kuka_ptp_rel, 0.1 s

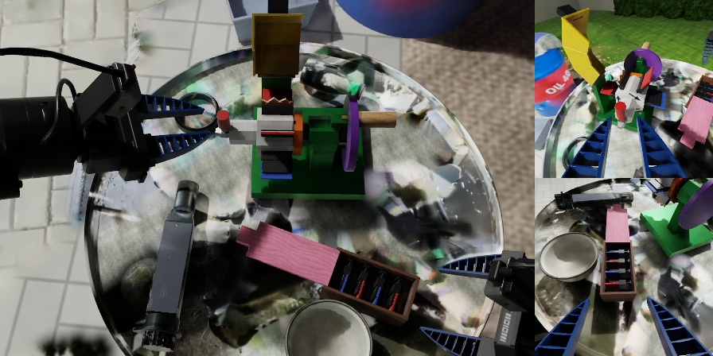R joints 2 -85 21 -125 67 -32 25, 288 -171 81, 26 72 -64, 94 -34 0, 74. L joints -48 68 -54 -79 -26 -45 4, 481 133 151, 31 -88 -37, -94 -34 0, 31. Camera 126 34 797, 41 1 -91, 3 -100 0

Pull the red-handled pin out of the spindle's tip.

R: GRIP(74.5)
L: PTP_REL {A1 0.57, A2 -0.21, A3 0.37, A4 -0.02, A5 0.31, A6 0.34, A7 0.63}
L: GRIP(30.4)
